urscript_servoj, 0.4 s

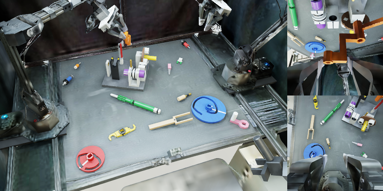R joints -11 -34 9 6 92 -8, 19 -237 352, -2 38 -92, 100 0 -2, 33. L joints 38 3 -3 -33 73 -112, 173 50 273, -25 -54 -80, 90 -44 2, 40. Camera -712 228 864, 64 -19 -74, -29 -96 0
servoj([-0.1861, -0.6016, 0.1617, 0.0965, 1.6129, -0.1464]) # right
rq_move(118) # right
servoj([0.6612, 0.0546, -0.0556, -0.5744, 1.2756, -1.9517]) # left
rq_move(86) # left

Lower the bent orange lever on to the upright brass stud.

rq_move(116) # right
servoj([0.6732, 0.0828, 0.1105, -0.6424, 1.1016, -1.8691]) # left
rq_move(255) # left
